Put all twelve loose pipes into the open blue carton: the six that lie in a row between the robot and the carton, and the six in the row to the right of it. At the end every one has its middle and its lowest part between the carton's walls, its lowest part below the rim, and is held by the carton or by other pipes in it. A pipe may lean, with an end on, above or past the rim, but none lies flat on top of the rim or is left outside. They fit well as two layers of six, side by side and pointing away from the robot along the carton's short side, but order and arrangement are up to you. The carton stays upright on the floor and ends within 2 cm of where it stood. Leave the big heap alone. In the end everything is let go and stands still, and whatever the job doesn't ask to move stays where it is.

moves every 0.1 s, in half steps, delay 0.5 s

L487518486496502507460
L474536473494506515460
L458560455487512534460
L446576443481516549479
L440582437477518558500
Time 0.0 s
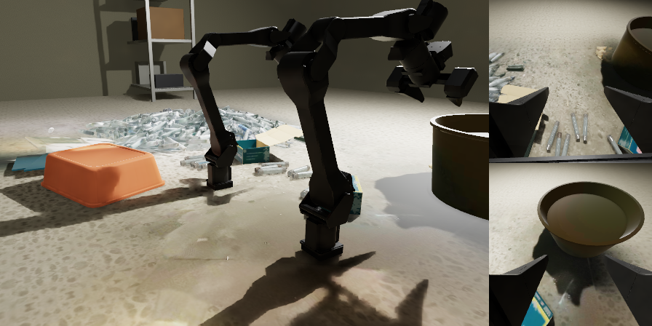C517 R617528466567563539551500414087 L559529563565565539551500414086

L442584438475520561500
L445584442477520558500
L447584445479518552500
L461570462486512536500
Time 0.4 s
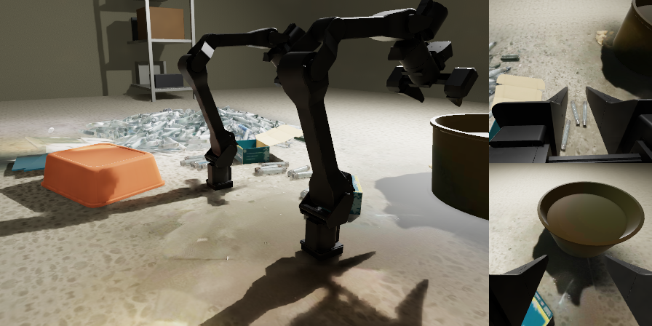C517 R617528466567563539551500414087 L551539555552581529545503411028

L476554476491506522500
L489528490495502509500
L497510496
hold
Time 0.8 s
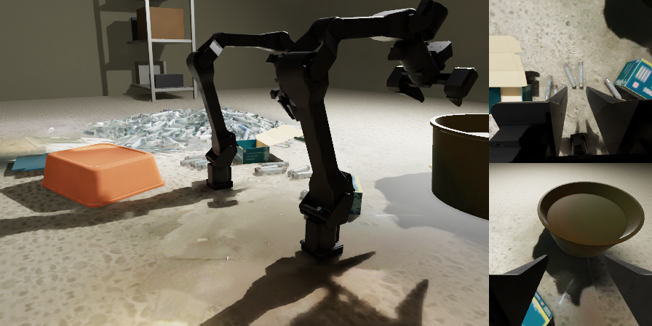C517 R617528466567563539551500414087 L540555543518598509531503405028

hold
hold
hold
L520524501499498502500
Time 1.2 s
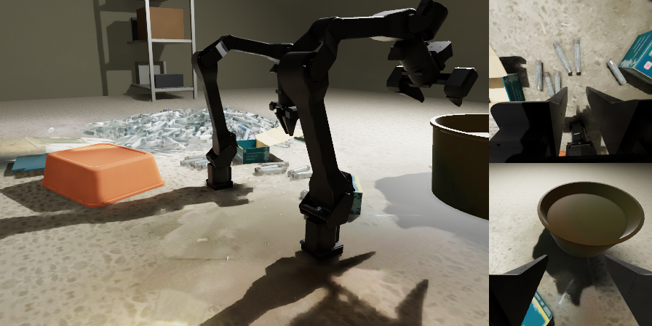C517 R617528466567563539551500414087 L536562540509600505527503404028

L538550502499496506500
L557582503495492513500
L571598503493488517500
L562586503495490513500
L548562503496494507500
L526530502
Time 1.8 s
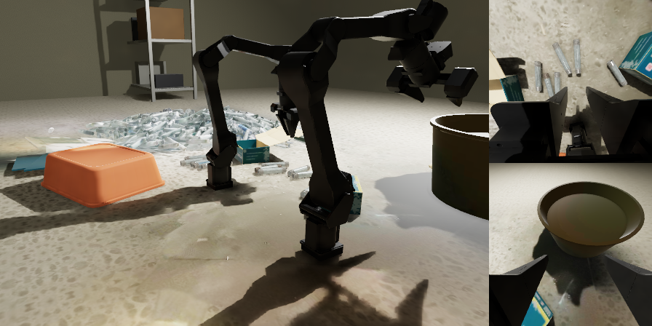C517 R617528466567563539551500414087 L540567540507600504528502404028

L507510499
hold
hold
hold
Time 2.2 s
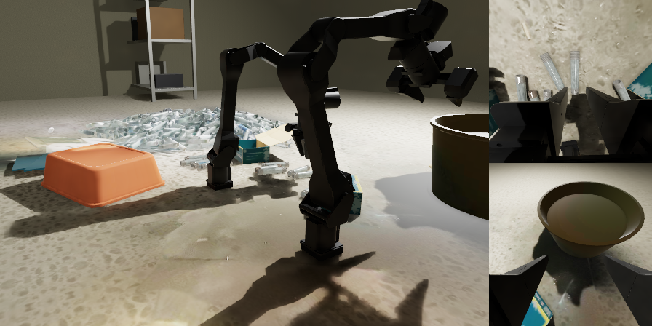C517 R617528466567563539551500414087 L551583540497600502534503406028

hold
L500518500501498498500
L499536502501494498500
L499544502
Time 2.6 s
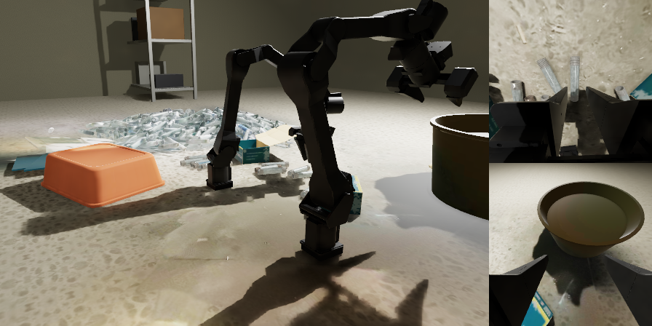C517 R617528466567563539551500414087 L552585541497600502534503406028

L502540501
L500536500
L500532500
L500522500
L500516500
L500508500500502500482
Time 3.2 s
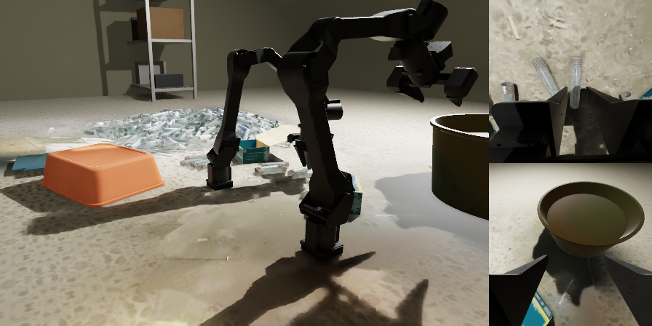C517 R617528466567563539551500414087 L552592541498600502537503407028

L502502501501502498482
L500500500500500500493
L500500500500500500494
L500500500500500500494
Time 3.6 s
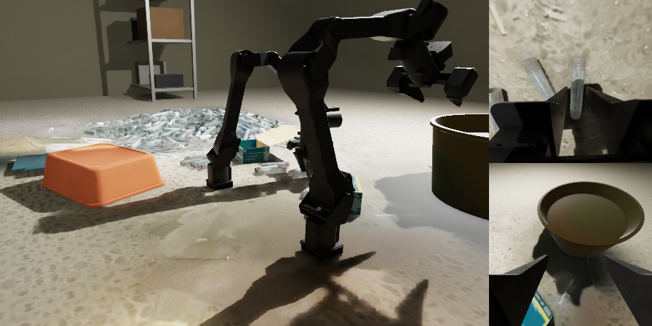C517 R617528466567563539551500414087 L552597541498600502537503407028

L500500500500500500494
L487472500500500500504
L474444498
L449426528
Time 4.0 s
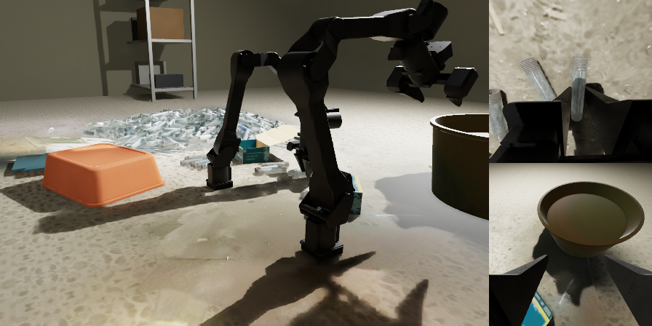C517 R617528466567563539551500414087 L552597541498600502536503407017

L434422558504500502500
L424432585508500502500
L422444593512502504500
L424456603513502505500
L424462607512504506500
L425470610512504506500
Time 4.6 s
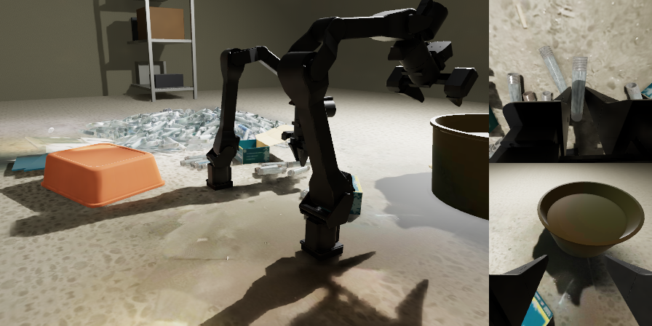C517 R617528466567563539551500414087 L543584546498600502537502407017

L424476611513502505500
L425486610512502506500
L426490612512502506500
L428504612511502506500
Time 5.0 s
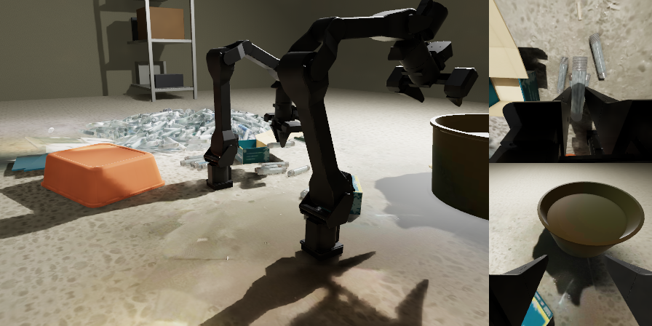C517 R617528466567563539551500414087 L529574566496600509535510407017

L431514611511502506500
L451530581505502503500
L470540550
L487528520
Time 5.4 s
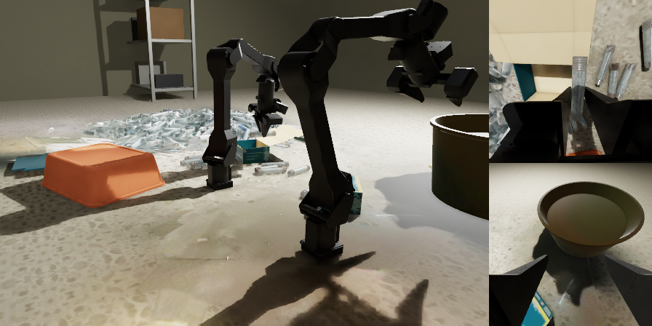C517 R617528466567563539551500414087 L514572588493598516533518407017

L496510507
hold
hold
hold
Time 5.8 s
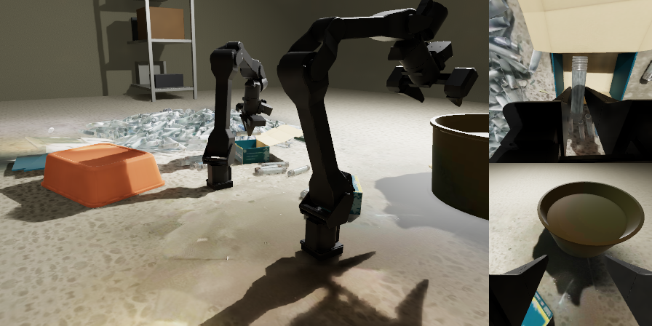C517 R617528466567563539551500414087 L504577604491598520531522408017

L504512505
L507524508
L503544511
L496556512
L494558511
L494554511
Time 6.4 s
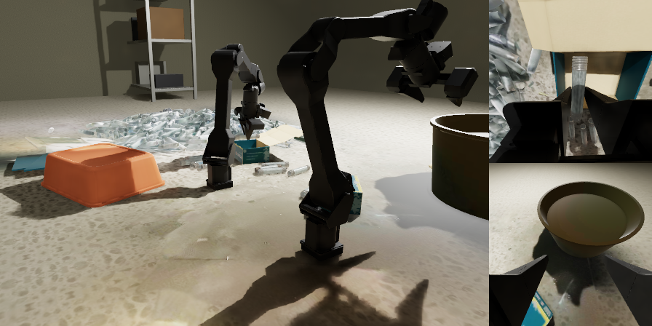C517 R617528466567563539551500414087 L503579605492598520531522408017

L498538508
L498524504
L499510502502500501514
L500504500502500501511
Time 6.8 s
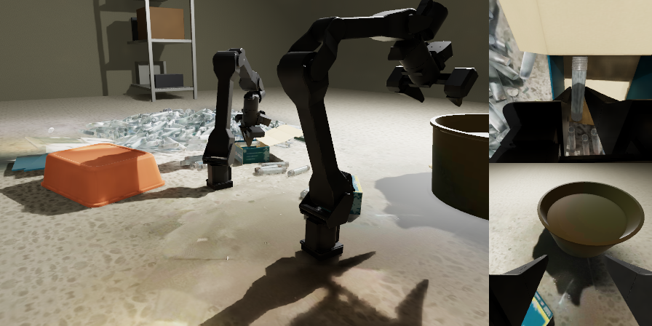C517 R617528466567563539551500414087 L503589607492598520532522408017

L500500500500500500506
hold
hold
hold
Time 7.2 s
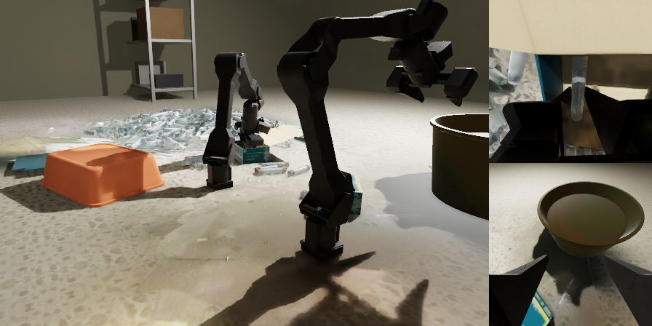C517 R617528466567563539551500414087 L503595608492598520531522408021

hold
L505472491
L510444485
L542438450500498500500
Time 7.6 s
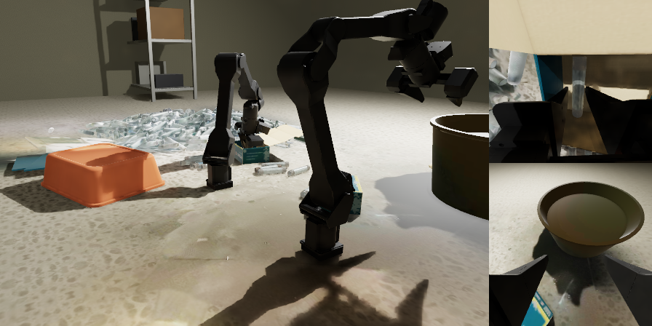C517 R617528466567563539551500414087 L503595608492598521531522408026

L568448413498496499500
L584456395494488495500
L582462394489480492500
L582466394487472491500
L586470391485470490500
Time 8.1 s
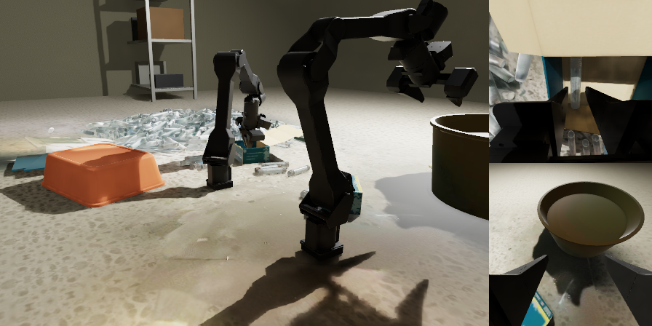C517 R617528466567563539551500414087 L506586604492598521531522408026

L586476391486470488500
L585484389485470490500
L585504393485474490500
L584520395487478491500
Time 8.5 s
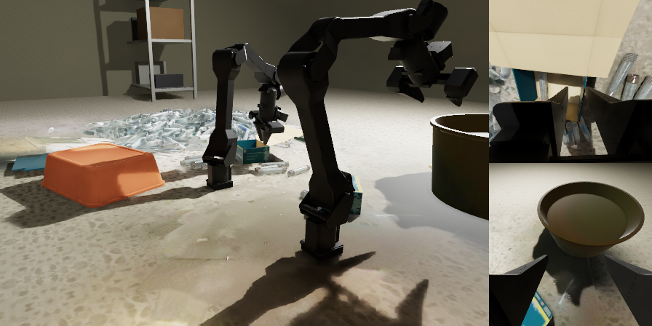C517 R617528466567563539551500414087 L523578583492599515543517411026

L555542429491486495500
L531556462496494498500
L510538489
L505512496
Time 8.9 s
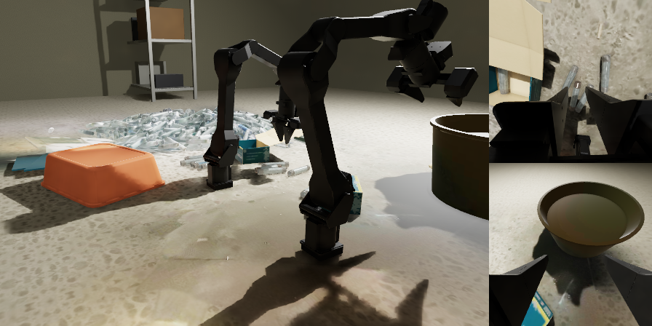C517 R617528466567563539551500414087 L540575561496600505562506422026

hold
hold
hold
hold
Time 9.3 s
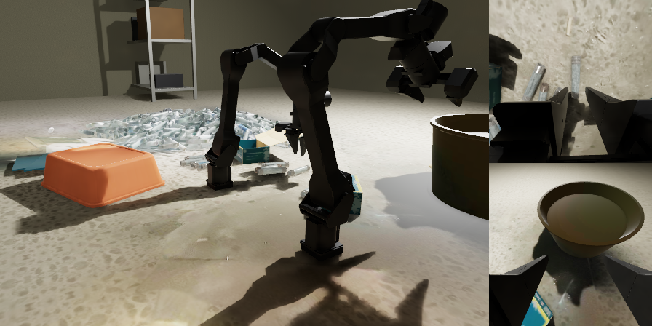C517 R617528466567563539551500414087 L548583551499600502566502425026

L499520502
L496542503
L497552501
L500550500
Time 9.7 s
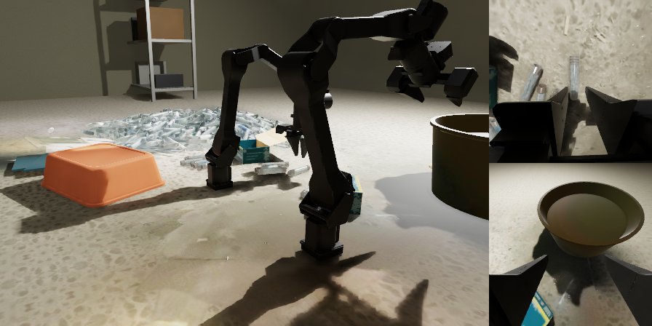C517 R617528466567563539551500414087 L548583551498600501566502425026

L500540500
L500534500
L500522500
L500516500
L498508499501500503484
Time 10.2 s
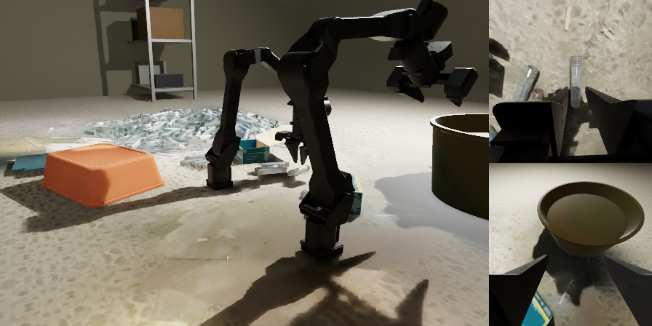C517 R617528466567563539551500414087 L547592551498600501567502425026

L500504500501500503484
L500502500500500500492
L501502498498500499494
L499502497500500500494
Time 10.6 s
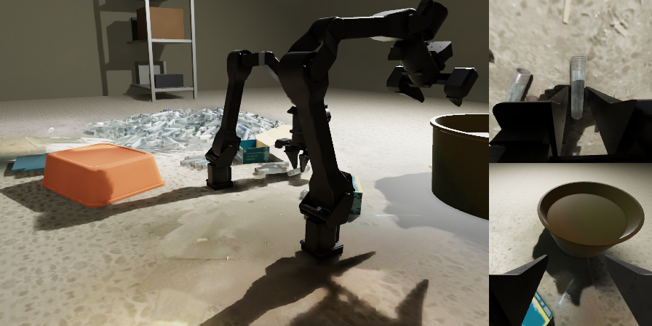C517 R617528466567563539551500414087 L547597551498600501567502425026

L498502499500500500494
L500500500500500500504
L484474496
L471446494
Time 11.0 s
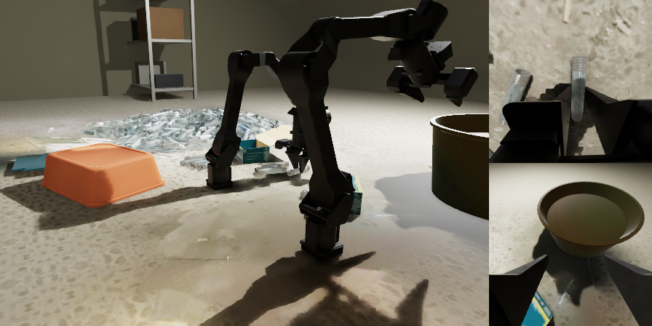C517 R617528466567563539551500414087 L547597551498600502566503425017

L447424520502506501500
L430416547505510503500
L423424575509516505500
L421436587511520508500
L421450599515526510500
L423458604516528508500
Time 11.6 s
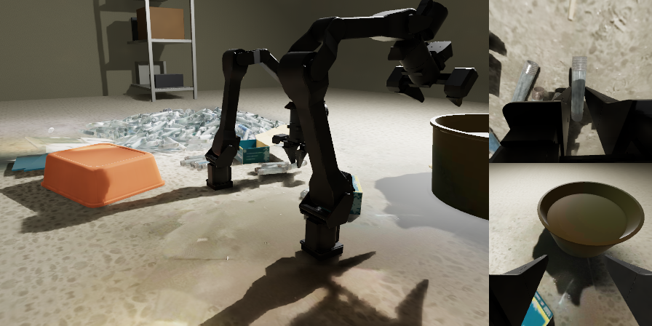C517 R617528466567563539551500414087 L542589552497600501566503425017

L424472607515528510500
L425480610515528510500
L428498609513524509500
L432510609510520507500
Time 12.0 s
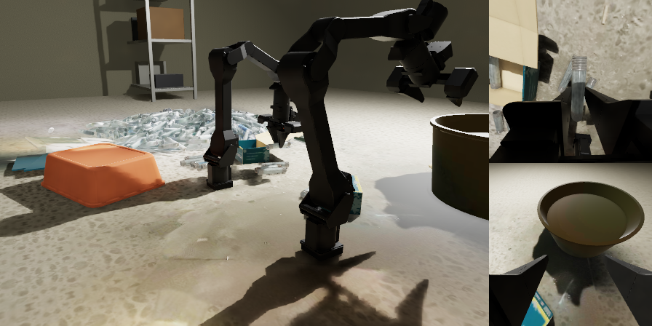C517 R617528466567563539551500414087 L526575569494600508555510417017

L453530577506512505500
L471540548504506502500
L490528520
L495508506
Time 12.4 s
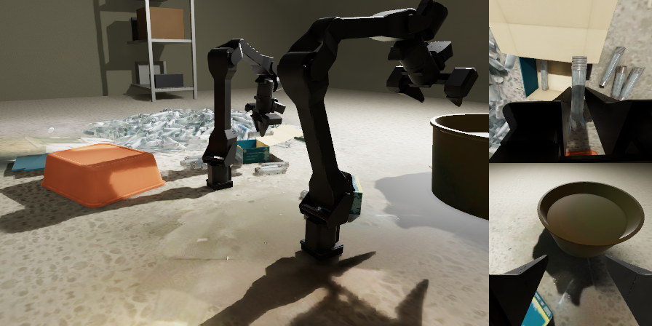C517 R617528466567563539551500414087 L512572591492598518537519409017

hold
hold
hold
hold
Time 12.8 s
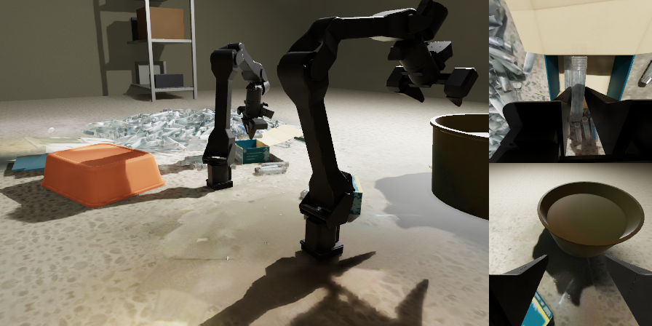C517 R617528466567563539551500414087 L505579602491598520532522408017

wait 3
L502512501
L504526502
L502548501
L500560500
L500562500
L500558500
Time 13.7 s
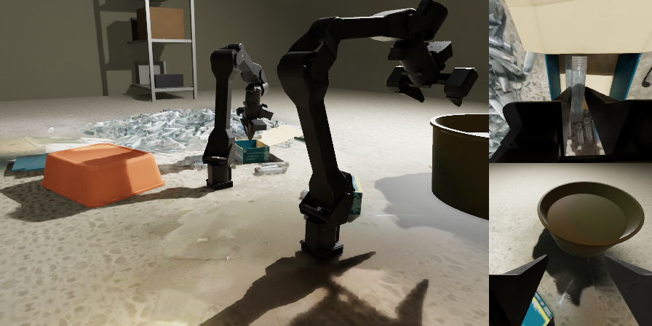C517 R617528466567563539551500414087 L505579602491597521531522408017

L500540500
L500526500
L496512507
L493506514
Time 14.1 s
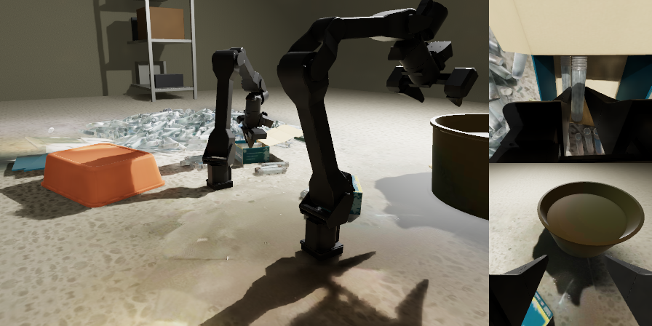C517 R617528466567563539551500414087 L505590602491597521531522408017

L494500515
L495500513
L496502507500500500514
L497500501500500500511
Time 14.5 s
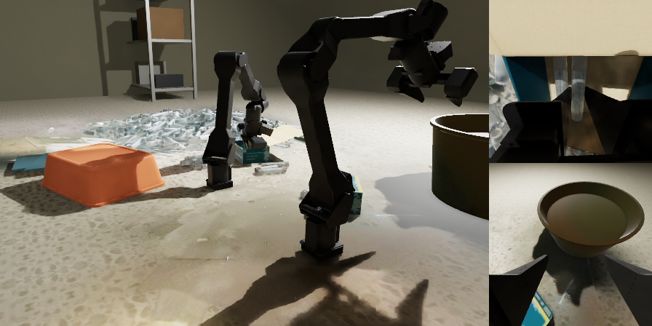C517 R617528466567563539551500414087 L505596602491597520531522408017

L498500499499500502506
hold
hold
hold
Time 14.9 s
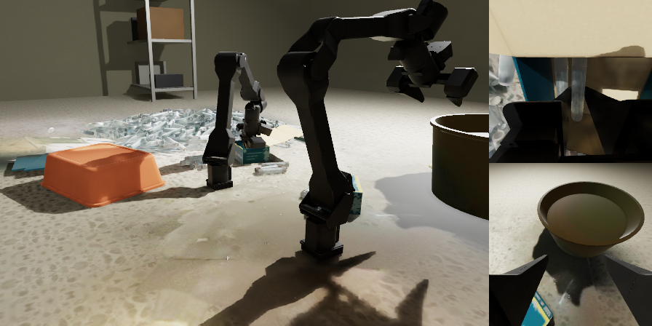C517 R617528466567563539551500414087 L504596605491597521532522408021

hold
L501466498
L501432498
L513414466496502498500
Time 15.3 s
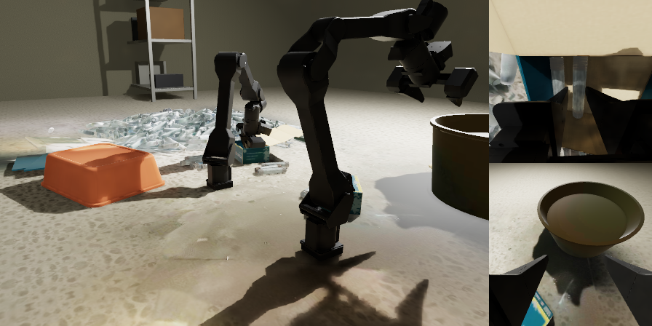C517 R617528466567563539551500414087 L504595605491597521532522408027

L524416432495502497500
L539450394489504494500
L548484374487506495500
L551508364483508493500
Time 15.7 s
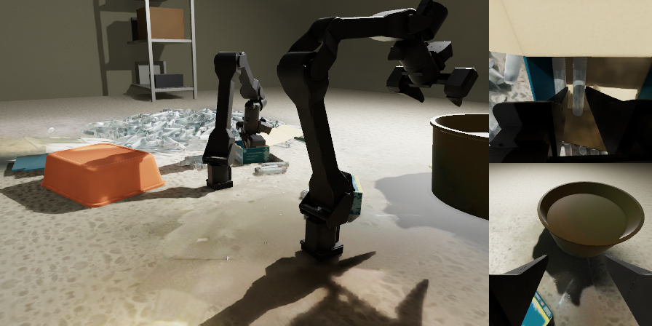C517 R617528466567563539551500414087 L504589605491598520532522408027

L550516366481508493500
L549520368483508493500
L550522366483506493500
L539520390488504496500
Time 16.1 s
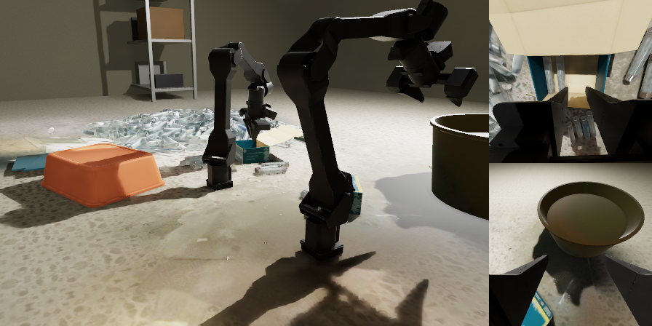C517 R617528466567563539551500414087 L511578587493599515529516406027

L530516416495502497500
L515510458
L506504488
hold
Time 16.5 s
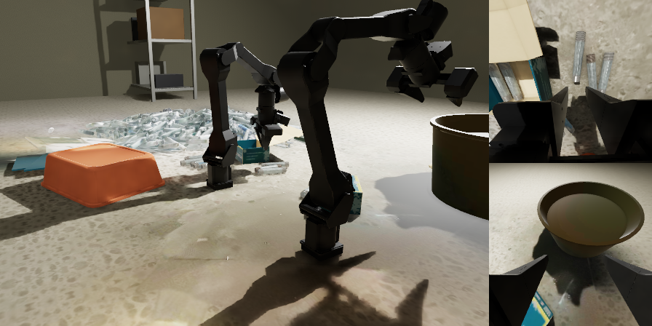C517 R617528466567563539551500414087 L521581560497600504524505403027

hold
hold
L501522503
L503542506
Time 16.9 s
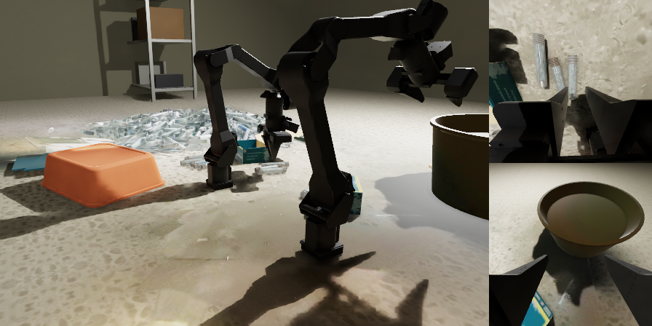C517 R617528466567563539551500414087 L524583550499600502525502403027

L502550505
L501548503
L500538500
L500526500
L502516496
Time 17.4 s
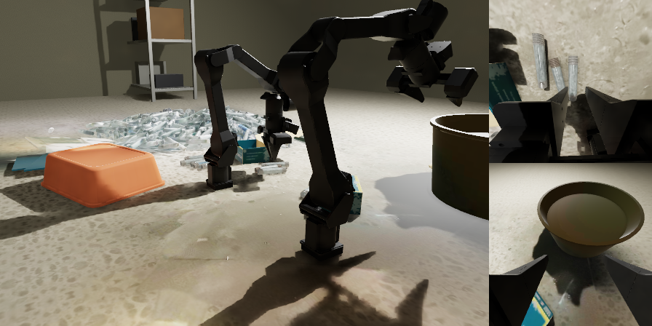C517 R617528466567563539551500414087 L525587550499600502524502403027

L501514494
L500508496501500498484
L501504498501500498484
L500502500500500500492
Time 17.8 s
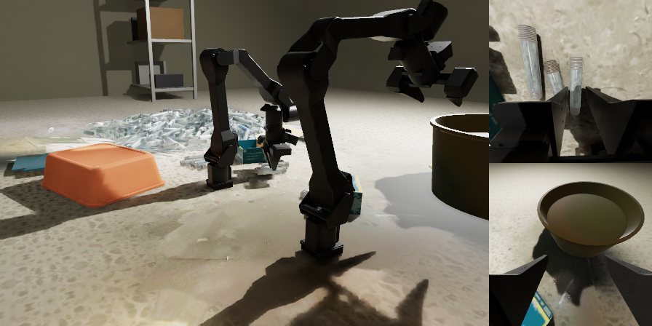C517 R617528466567563539551500414087 L525595550499600502524502403027

L498502499500500500493
L500500500500500500493
L500500500500500500493
hold
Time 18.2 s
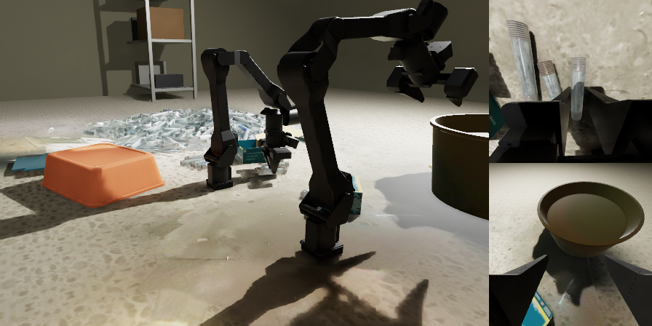C517 R617528466567563539551500414087 L525597550499600503524503403018

L500500500500500500504
L487470504
L473440509499500502490
L461424549494498499490
L455424591490496497504
L456436619487494495500
L460448624482492495500
L464464630480492494500
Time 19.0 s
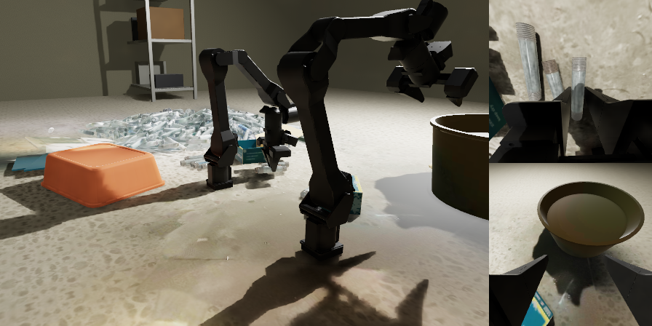C517 R617528466567563539551500414087 L522591551499600503524503403017

L464476630482492495500
L474498602488496496500
L484514573495498497500
L493514535
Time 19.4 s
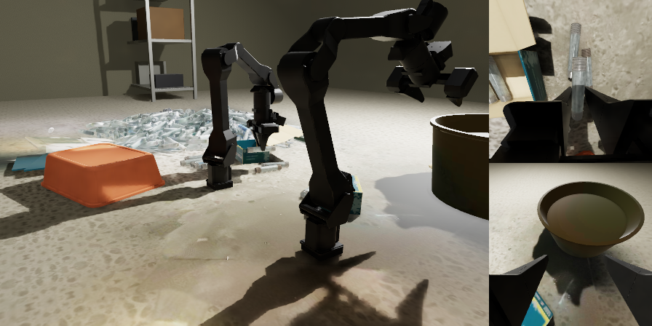C517 R617528466567563539551500414087 L514579572502600492529492405017

L498504512
hold
hold
hold
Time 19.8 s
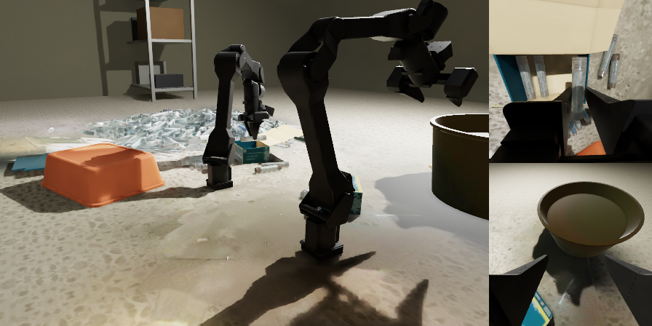C517 R617528466567563539551500414087 L509578592505598482532481407017

hold
L499510493
L498524486
L500544487
L505556491
L505558491
L503554490
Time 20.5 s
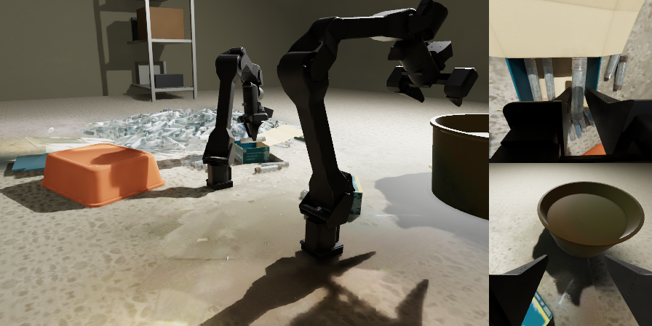C517 R617528466567563539551500414087 L509580593505598482532481407017

L501536494
L502522496
L503510499500500500514
L501504498500500500511
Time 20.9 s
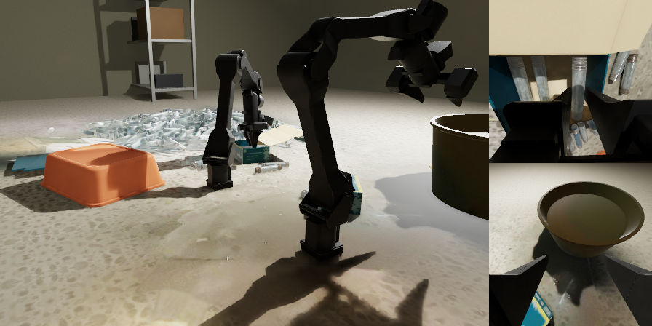C517 R617528466567563539551500414087 L509590591505598482532482407017

L500500500500500500506
hold
hold
hold
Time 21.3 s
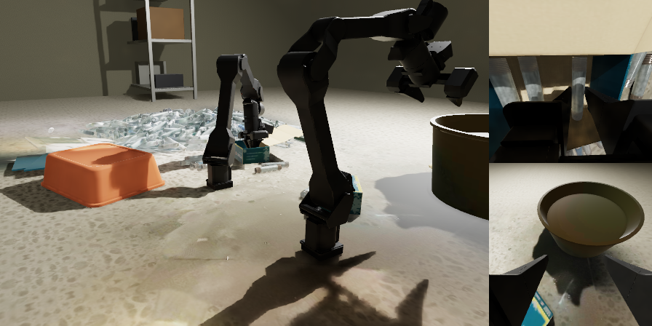C517 R617528466567563539551500414087 L510595590505598482531481407021

L500470500
L499440497
L505406482504496502500
L509388469508494502500
